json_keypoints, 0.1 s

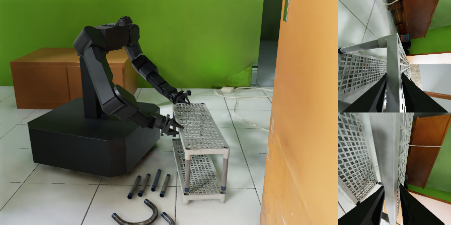R 439 -104 276, 88 32 -34, 31 15 94, 30. L 362 283 278, 86 -43 -27, 13 -32 94, 32. Camera 946 -1666 972, -32 88 -34, 94 34 0
{"right": {"points": [332.7, -142.2, 317.2, 431.0, -107.8, 252.5, 446.6, -100.5, 299.5]}, "left": {"points": [258.3, 335.1, 309.9, 365.1, 274.9, 302.2, 358.1, 291.5, 253.3]}}

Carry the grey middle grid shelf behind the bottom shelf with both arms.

{"right": {"points": [334.6, -141.1, 324.0, 435.1, -104.2, 266.1, 447.0, -98.7, 304.2]}, "left": {"points": [261.6, 339.6, 316.8, 367.7, 280.8, 306.5, 363.1, 294.2, 267.2]}}
